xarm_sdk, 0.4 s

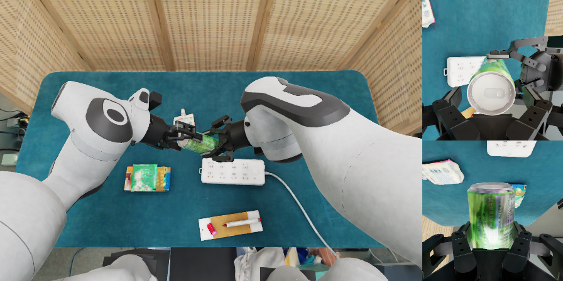R 397 28 189, -6 79 -61, -100 -8 0, 54. L 382 73 232, 4 -69 -72, 7 -72 69, 85. Camera 146 -6 854, 37 3 -93, 7 -100 0
right.set_servo_cartesian([397.2, 28.0, 189.2, -179.8, 52.7, -85.4])
right.set_gripper_position(537)
left.set_servo_cartesian([381.7, 73.5, 232.1, 136.4, 1.1, 4.3])
left.set_gripper_position(849)

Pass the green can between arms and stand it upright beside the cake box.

right.set_gripper_position(135)
left.set_servo_cartesian([405.5, 60.5, 227.9, 135.2, 0.5, 4.3])
left.set_gripper_position(850)
